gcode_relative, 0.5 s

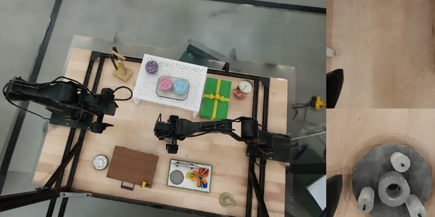R -26 -15 19, -2 17 -98, 99 10 0, 78. L -7 243 219, -1 -47 -88, -100 3 0, 79. Camera -198 -5 1147, 27 4 -96, 16 -99 0

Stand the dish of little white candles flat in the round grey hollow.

T1 G91 G1 X0.1 Y-1.3 Z-1.3 A-0.1 B-0.2 C-0.1 S76.2
T2 G91 G1 X0.0 Y0.0 Z0.0 A0.0 B0.0 C0.0 S78.9
